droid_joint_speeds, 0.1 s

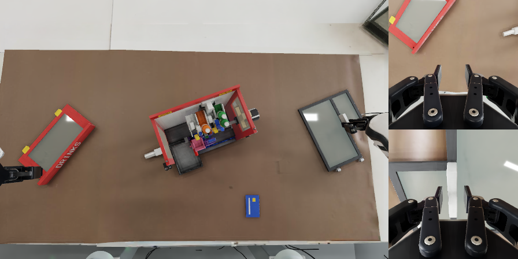R joints -11 22 -14 -114 28 141 115, 604 -640 25, 22 9 -97, -36 93 1, 33. L joints -13 -26 8 -117 4 93 -6, 421 419 341, 0 0 -100, 6 -100 0, 41. Camera 451 20 890, 14 -2 -99, 0 -100 2

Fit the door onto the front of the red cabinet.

[0.00, 0.00, 0.00, 0.00, 0.00, 0.00, -0.01, 0.63, 0.00, 0.00, 0.00, 0.00, 0.00, 0.00, 0.00, 0.53]
